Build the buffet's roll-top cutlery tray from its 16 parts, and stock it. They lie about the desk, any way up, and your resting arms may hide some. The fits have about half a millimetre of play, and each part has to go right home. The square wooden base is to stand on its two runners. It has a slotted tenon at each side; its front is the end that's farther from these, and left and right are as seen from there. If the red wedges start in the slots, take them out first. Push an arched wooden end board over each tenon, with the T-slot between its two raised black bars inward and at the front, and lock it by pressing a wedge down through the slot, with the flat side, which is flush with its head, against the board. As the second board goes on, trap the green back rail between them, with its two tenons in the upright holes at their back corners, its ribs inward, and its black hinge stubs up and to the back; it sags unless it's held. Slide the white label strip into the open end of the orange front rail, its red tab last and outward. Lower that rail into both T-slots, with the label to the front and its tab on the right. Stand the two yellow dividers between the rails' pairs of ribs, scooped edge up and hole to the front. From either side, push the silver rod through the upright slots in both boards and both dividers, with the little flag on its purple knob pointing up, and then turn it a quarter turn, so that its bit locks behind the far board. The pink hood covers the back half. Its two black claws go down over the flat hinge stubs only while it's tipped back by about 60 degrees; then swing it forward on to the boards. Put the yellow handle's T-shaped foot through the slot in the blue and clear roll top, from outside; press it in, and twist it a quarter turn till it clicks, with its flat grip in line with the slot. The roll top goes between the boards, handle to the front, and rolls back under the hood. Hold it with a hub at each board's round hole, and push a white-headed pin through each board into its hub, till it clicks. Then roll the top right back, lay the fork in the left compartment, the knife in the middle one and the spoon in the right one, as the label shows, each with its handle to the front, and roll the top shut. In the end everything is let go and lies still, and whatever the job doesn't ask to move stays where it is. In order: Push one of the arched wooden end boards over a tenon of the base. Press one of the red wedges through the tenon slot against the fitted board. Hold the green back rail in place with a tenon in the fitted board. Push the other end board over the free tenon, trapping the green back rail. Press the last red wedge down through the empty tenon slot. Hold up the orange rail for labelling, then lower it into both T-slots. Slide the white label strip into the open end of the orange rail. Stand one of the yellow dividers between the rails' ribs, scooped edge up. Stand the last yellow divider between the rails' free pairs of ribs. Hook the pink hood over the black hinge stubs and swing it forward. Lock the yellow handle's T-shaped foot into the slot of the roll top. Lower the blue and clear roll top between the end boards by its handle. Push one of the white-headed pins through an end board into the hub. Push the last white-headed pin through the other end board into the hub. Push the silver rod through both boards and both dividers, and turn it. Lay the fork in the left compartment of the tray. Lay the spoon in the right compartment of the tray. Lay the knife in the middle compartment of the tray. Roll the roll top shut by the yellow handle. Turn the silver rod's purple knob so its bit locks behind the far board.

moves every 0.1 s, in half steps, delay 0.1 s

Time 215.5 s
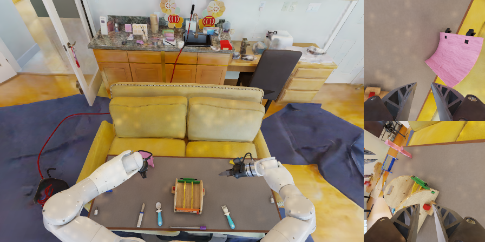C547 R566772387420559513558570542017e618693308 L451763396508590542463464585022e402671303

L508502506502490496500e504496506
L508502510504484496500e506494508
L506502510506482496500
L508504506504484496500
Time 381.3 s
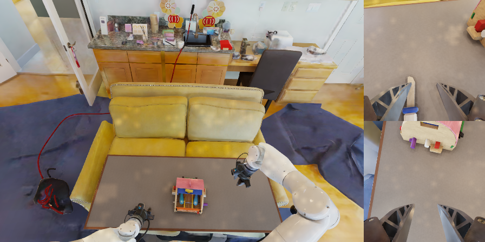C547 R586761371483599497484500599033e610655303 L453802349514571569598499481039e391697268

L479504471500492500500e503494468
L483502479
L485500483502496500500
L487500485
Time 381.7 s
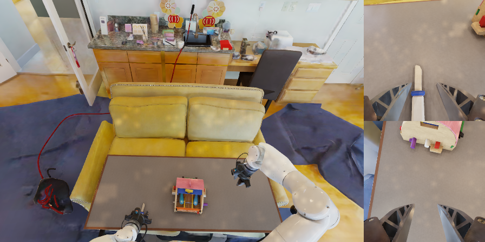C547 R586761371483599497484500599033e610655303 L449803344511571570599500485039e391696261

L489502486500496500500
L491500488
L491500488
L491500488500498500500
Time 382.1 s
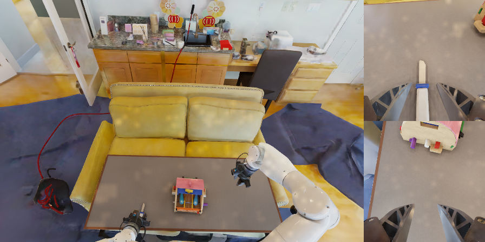C547 R586761371483599497484500599033e610655303 L447803341510571570599500486039e392696257

L492500492e500496500
L498500496
hold
hold
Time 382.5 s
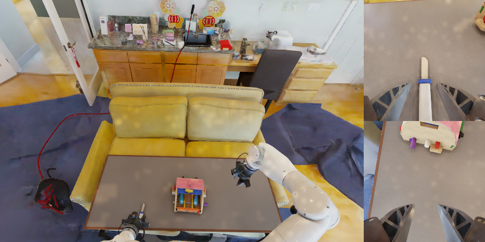C547 R586761371483599497484500599033e610655303 L446803339509571570599500487039e392695256

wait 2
L499516486498498500500
L499532470
L496536466
L495528472
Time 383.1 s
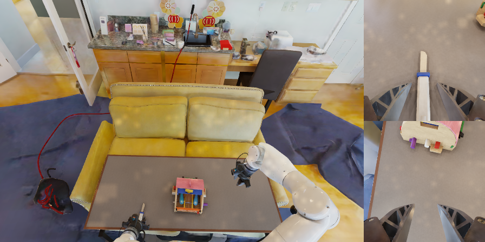C547 R586761371483599497484500599033e610655303 L446806336509571570599499488039e391695260

L497518484
L498514492
L498506498498502502461
L496504498498500502461
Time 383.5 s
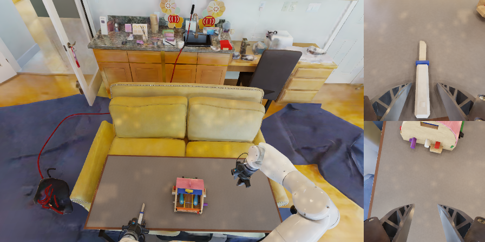C547 R586761371483599497484500599033e610655303 L446810333509572569599500488032e391696265

L498500502500498500476
L502500500500500500482
L500500500500502500483
L500500500500500500483
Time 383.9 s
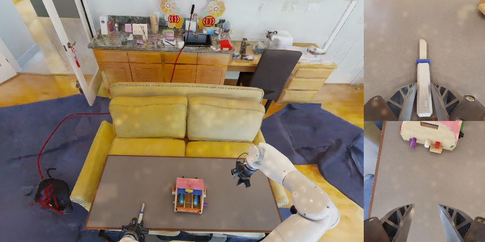C547 R586761371483599497484500599033e610655303 L446810333508572569599500488019e391696265

L499486514
L503474526
L506460552
L507454566
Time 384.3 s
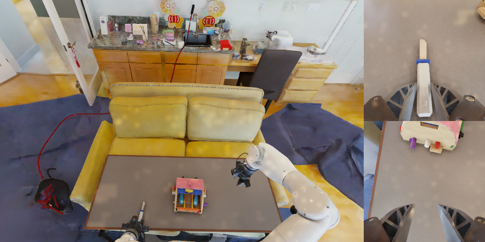C547 R586761371483599497484500599033e610655303 L446807336508573568599500488019e391696261

L506466550
L501484522e498496506
hold
hold
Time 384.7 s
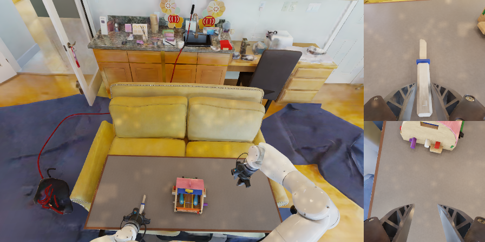C547 R586761371483599497484500599033e610655303 L447802343508572569599500488019e391696260

hold
hold
L511492524488510499490
L520484545474520495490
L521464569476522495490
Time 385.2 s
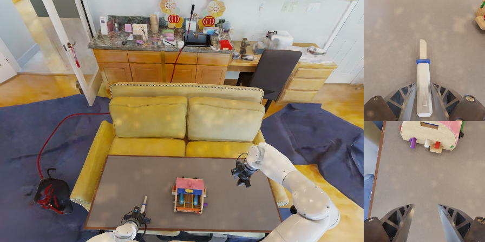C547 R586761371483599497484500599033e610655303 L449803344513578562599498483019e391695262

L517464571476522497490
L525454559474522497490
L522444549474522499490
L531418525474520503490
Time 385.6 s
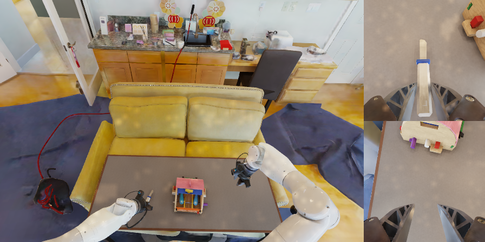C547 R586761371483599497484500599033e610655303 L454796354524588540594489469019e391695271

L534398506474518507490
L542388494474520505490
L540388492476520505490
L549402486480516505490
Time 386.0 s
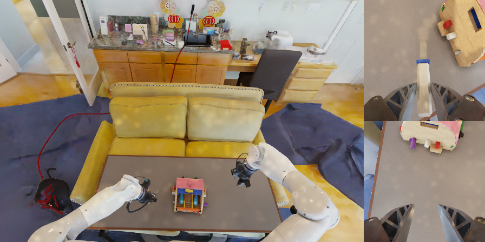C547 R586761371483599497484500599033e610655303 L462777353525595516590483459019e392690283

L559420473482514507490
L556456465490508504490
L557478469
L560488463
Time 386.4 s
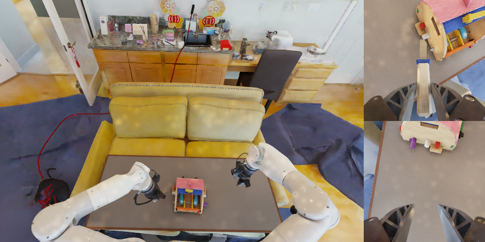C547 R586761371483599497484500599033e610655303 L475763347524597505587481454019e397677295

L539492476
L539492476
L553490472e529454527
L562488465e540446534
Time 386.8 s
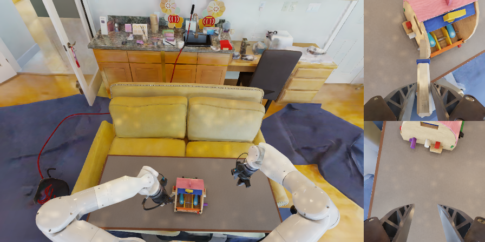C547 R586761371483599497484500599033e610655303 L485761342524597505587481455019e401671300

L537494476
L540512490
L554524498502500502490
L558530495502500502490
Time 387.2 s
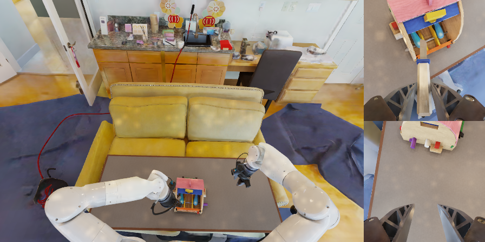C547 R586761371483599497484500599033e610655303 L495762338523597506587482454019e408664307

L546540510504500502490
L537552524504498502490
L533556529
L521536519
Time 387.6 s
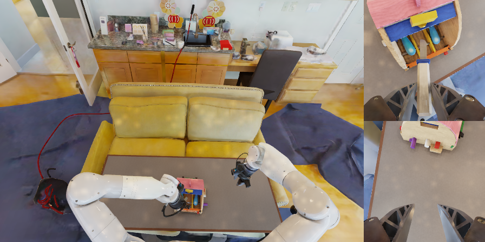C547 R586761371483599497484500599033e610655303 L504771340522597508588484454019e419663318

L521536521504498502490e524528533
L527548529506496502490e532536541
L529552525
L521536521
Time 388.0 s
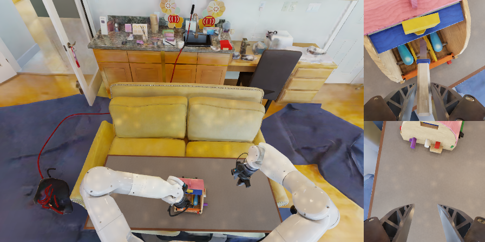C547 R586761371483599497484500599033e610655303 L509780345521597511588486455019e426668326

L517528521512488501490
L515526519520482503490
L510522504514488503490
L506518504514486503490e523524519
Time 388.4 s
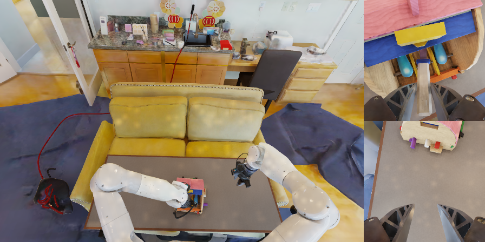C547 R586761371483599497484500599033e610655303 L513786349518596521592491462019e433672332

L504516508518484503490e527526519
L510514502516486503490
L506508500508492502490
L506508502508494502490
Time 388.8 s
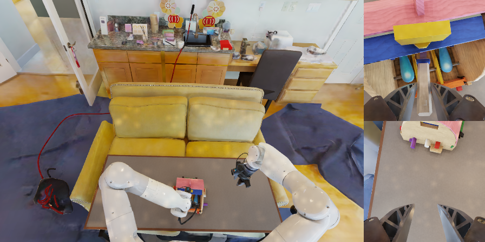C547 R586761371483599497484500599033e610655303 L514789351513593533596497472019e439676335

L504510508514488501490
L504514504514488503490
L502514502512490503490
L502508504506494502490
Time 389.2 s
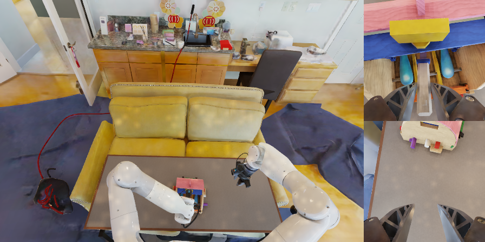C547 R586761371483599497484500599033e610655303 L515790352509590543598500479019e445678338

hold
L498500504
hold
hold
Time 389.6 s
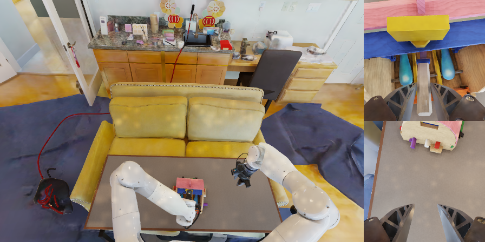C547 R586761371483599497484500599033e610655303 L515791352508589544598501481019e448680339

L503510512506496500490
L507518524510490498490
L509526524510488498490
L509526526510488500490
L507526526506492500490
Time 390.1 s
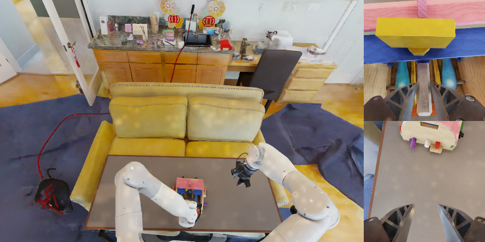C547 R586761371483599497484500599033e610655303 L517794356506586550599500488019e452683340

L505526528506494500490
L501518520
L500514508
L500506504
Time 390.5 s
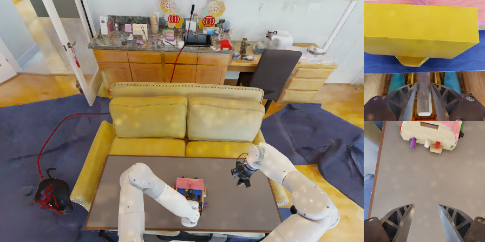C547 R586761371483599497484500599033e610655303 L518799361504585553600501492019e456687341

hold
hold
hold
L500502502500500500514
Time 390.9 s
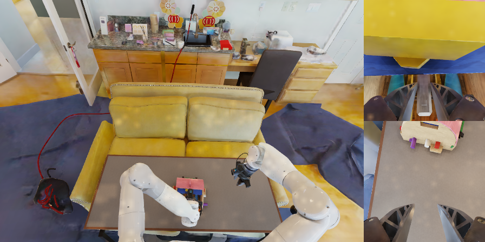C547 R586761371483599497484500599033e610655303 L518799361504585553600501492019e456687341

L500502502500500500508
L500500500500500500505
hold
hold
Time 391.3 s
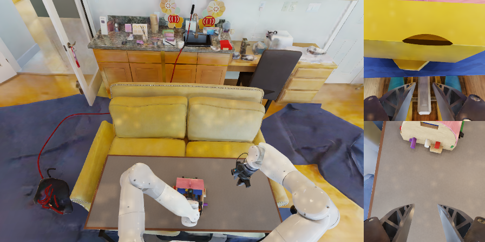C547 R586761371483599497484500599033e610655303 L518799361504585553600500492026e456687341

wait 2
L500490492
L499480486
L499458476e484484497
L499442468e480474495
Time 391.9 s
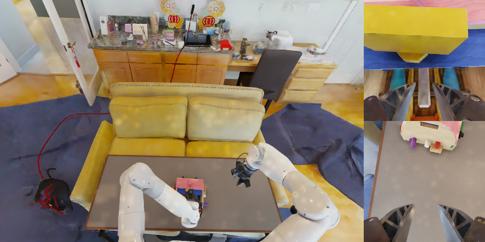C547 R586761371483599497484500599033e610655303 L517796359504585553600501492026e455686341

L503460480
L504484496
L498498502
hold
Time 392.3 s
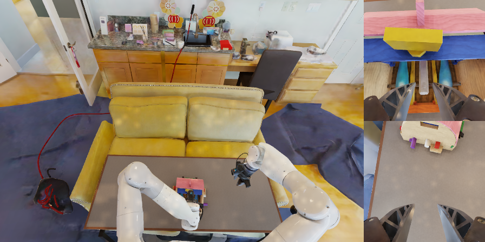C547 R586761371483599497484500599033e610655303 L518791355504585553600501491026e453683340

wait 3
R478498505502486498531 L490470502498502500500
R456498510502472496531 L484440505496504500500
R460498508502476498519 L492448506
R468500503500480498500 L492450504498504500500
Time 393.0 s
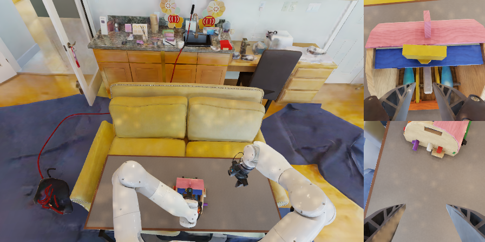C547 R581760372485599496473500596061e607654305 L516784356505586552600501490026e448678338

R464500504502478496500 L484440503496506500500
R456498504502474496500 L484426509498506500500
R472500501500484498500 L492454504
R472500499500486498500 L490456504
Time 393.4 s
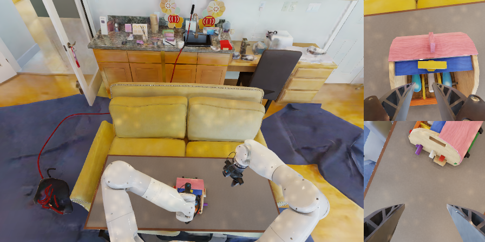C547 R574760373488599495459500591063e603653308 L513773357506587549599501487026e439671334

R466500500500480498500 L478444503496504500500
R454498500502474498500 L474430509496506500500
R472500499500484498500 L486454509
R470500499500484500500 L474466509500504498534
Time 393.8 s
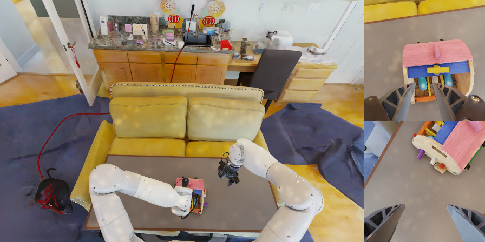C547 R567759373491599494447500585063e599652311 L508762358506588547599501484026e430667328

R464500500500478498500 L454464510498504500534e430508457
R454500500502474498500 L443456517496504500521e424512447
R472500499500486500500 L470472509
R472500497500486500500 L464484512
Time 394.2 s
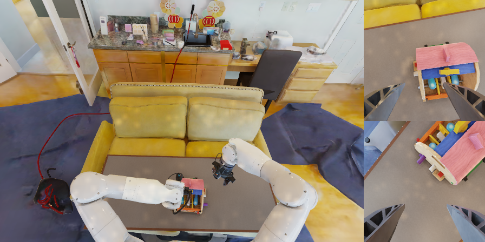C547 R560759373493599493435501576063e595652313 L500755360508589545598501481059e418668320

R462500496500478498500 L445492515498504500500
R452500494500474498500 L429492519496504500500
R470500497500484500500 L456496510
R472500497500484500500 L456498512498502500500
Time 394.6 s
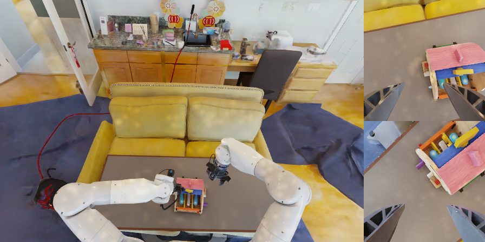C547 R553759372495600492426501567063e591651316 L490753362509590544598501478059e408671311

R462500496500480500500 L441500517496506502500
R452498494500476500500 L427500521
R470500497502484500500 L455500514e472532465
R470500497502484500500 L456500512496502500500e474534465
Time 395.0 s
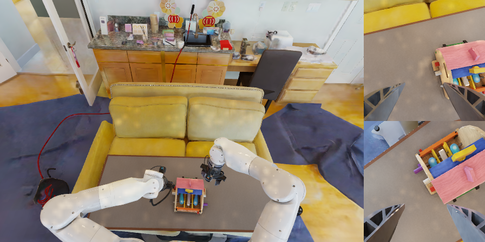C547 R546759371496600492417501556063e587651318 L479753365509590542597501476059e401676302

R462500494500478500500e486506511 L443500515496506500500
R450498490500474500500e481508515 L427498523498502498500
R470500493500486500500 L455502512
R470500493500484500500 L455502512496502500500
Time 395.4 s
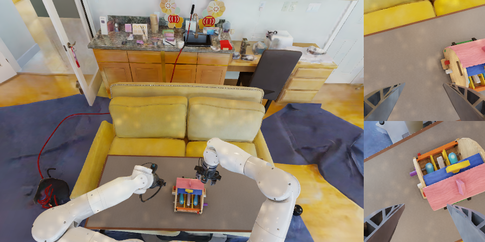C547 R539758370498600492410501544063e584652319 L468752368510591540596501473059e396682293

R462500492500478500500 L441504515496506502500
R452498490500474500500 L425502523496502500500
R470498493500486500500 L455502512
R470502493500486502500 L453508512498500500500
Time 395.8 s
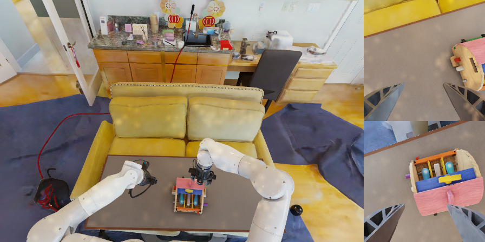C547 R532758369499600492405502530063e580652321 L457753371511592537595501470059e393685287

R459502490500478502500 L441514515496504502500
R451502488500476502500 L431516517496502500500
R468500491500486502500 L452512510
R478508495500490500500 L456524504494502502500e504462490
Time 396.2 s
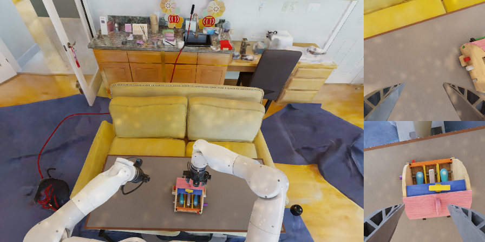C547 R525758367500600491402501518063e576652322 L448754374512592536595500467059e393684284

R480514495500490500500 L456530504494500502500
R480516493500492502500 L468526503
R486512495500494502500 L476520503498502500500
R488510493 L480516503
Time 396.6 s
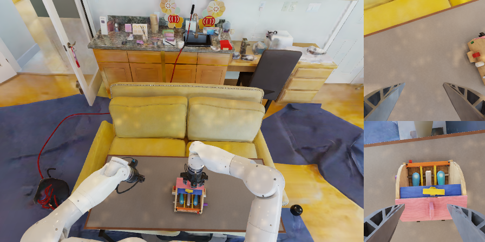C547 R522761366500600492401501512063e574653323 L441759375512593534594500466059e393680283

R488508495500496500500 L482514503
R490508496 L486512503e506474504
R490508496500496500500 L486512501498500500500e508466506
R490508496 L480510501
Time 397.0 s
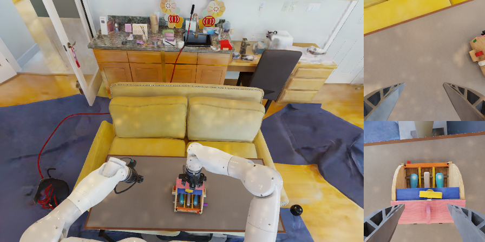C547 R520762365500600492400501510063e573654324 L439761376513593533594499465059e393678283

R490506496498496502500 L484512503498500502500
R494504498 L490506502
L494502500e504484504
Le504486502
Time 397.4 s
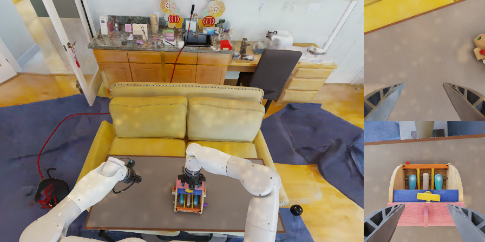C547 R519763365500600491400501507063e572654325 L436763376512594533594500465059e394676283

hold
hold
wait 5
R500524496
R500550492
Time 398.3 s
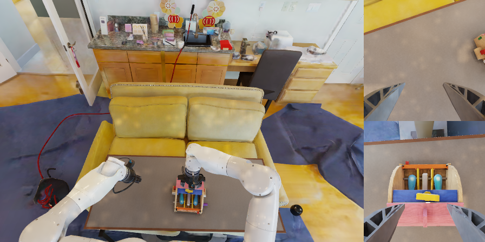C547 R518764365499600491400500507063e572655325 L436763376512594533594500465059e394675283

R501558488
R502548490
R502532494
R504524496
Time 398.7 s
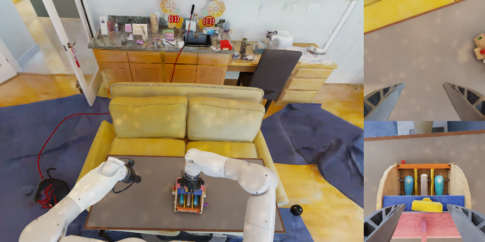C547 R518773364499600491400500507063e571659327 L436763376512594533594500465059e394675283

R502512498500500500475
R502506498500500500475
R502502498500500500485
R502502500500500500494
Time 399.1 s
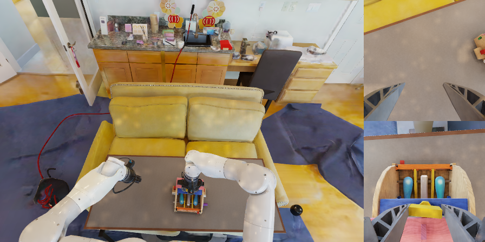C547 R518776363499600491400499507044e571660328 L436763376512594533594500465059e394675283

R502500500500500500494
R502500500500500500494
R502504490506500498504
R501506480510500498500
R501510470510498500500
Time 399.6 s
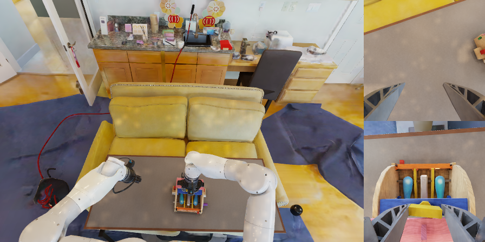C547 R518776363499600494400500508044e572659327 L436763376512594533594500465059e394675283

R500512466510498500500
R500516460512498497500
R500520458514498497490
R500524458516498497490
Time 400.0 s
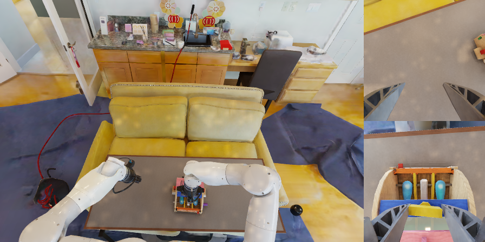C547 R517778357500600504400499508045e573656325 L436763376512594533594500465059e394675283

R500526460516500497504
R500530460516498497500
R500532464516498499490
R501534468518498499490
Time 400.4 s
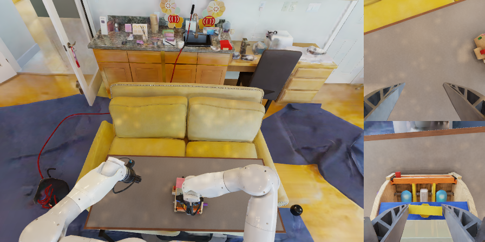C547 R517783350501599517400499508044e570655325 L436763376512594533594500465059e394675283

R501538468516498497504
R501538472516498497500
R503534478514500497500
R503522484508500498500
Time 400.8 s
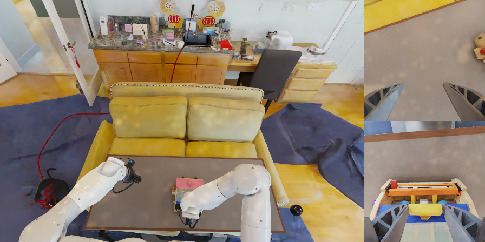C547 R516789345501596530400499508044e564657327 L436763376512594533594500465059e394675283

R503520488506498498500
R502520490506498500500
R504520490506500498500
R504514492
